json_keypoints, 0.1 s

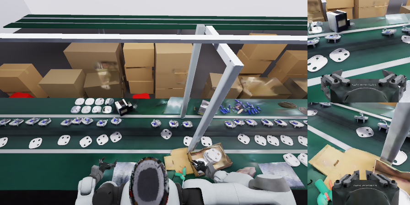R 286 -354 117, 61 41 -68, 56 -83 1, 17. L 301 331 169, 79 -23 -57, -28 -96 1, 102. Camera -93 -10 1314, 66 -1 -75, -1 -100 1
{"right": {"points": [212.9, -402.6, 197.8, 276.0, -338.4, 116.3, 296.7, -368.8, 116.7]}, "left": {"points": [206.0, 358.7, 236.4, 284.0, 272.2, 169.0, 317.9, 389.2, 168.2]}}

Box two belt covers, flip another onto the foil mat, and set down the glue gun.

{"right": {"points": [217.5, -362.5, 195.7, 281.4, -297.4, 115.5, 302.4, -329.2, 115.5]}}
